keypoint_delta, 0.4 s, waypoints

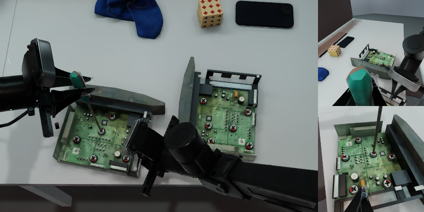R -72 784 218, -77 55 33, 39 -1 92, 0. L -146 589 281, 92 29 25, 27 -2 -96, 19. Camera 847, -2 93 38, 100 2 0

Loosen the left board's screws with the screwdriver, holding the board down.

R503506499505509498505509498 L504510486485501551490500512
